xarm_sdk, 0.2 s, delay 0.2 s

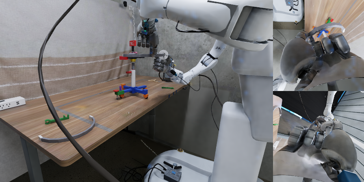R 303 103 294, -52 81 27, -85 -51 -10, 50, tips -55 -133 235, -52 -194 236, -20 -142 134, 1 -143 131, 21 -149 123. L 312 228 298, 6 -8 -100, 77 -62 9, 5, tips -60 157 215, -60 171 216, -32 149 122, -11 151 120, 9 157 112. Camera -16 916 329, 50 -82 -27, -85 -52 0
right.set_servo_cartesian([303.3, 102.6, 294.4, -20.3, 73.5, 101.5])
right.set_gripper_position(447)
right.move_thumb(-54.5, -132.8, 235.2)
right.move_index(-51.5, -194.4, 235.6)
right.move_middle(-19.9, -142.3, 134.2)
right.move_ring(1.1, -142.9, 130.8)
right.move_little(20.9, -148.7, 123.5)
left.set_servo_cartesian([311.7, 228.2, 297.9, 174.6, 1.3, 51.0])
left.set_gripper_position(48)
left.move_thumb(-59.8, 157.2, 214.7)
left.move_index(-59.9, 171.0, 215.5)
left.move_middle(-31.6, 148.8, 122.2)
left.move_ring(-10.7, 150.6, 119.7)
left.move_little(9.0, 156.5, 112.4)

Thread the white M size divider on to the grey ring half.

right.set_servo_cartesian([297.8, 112.6, 294.8, -18.0, 73.5, 96.5])
right.set_gripper_position(38)
left.set_servo_cartesian([311.6, 228.1, 297.9, 174.5, 1.3, 51.0])
left.set_gripper_position(0)
left.move_thumb(-60.0, 156.8, 214.8)
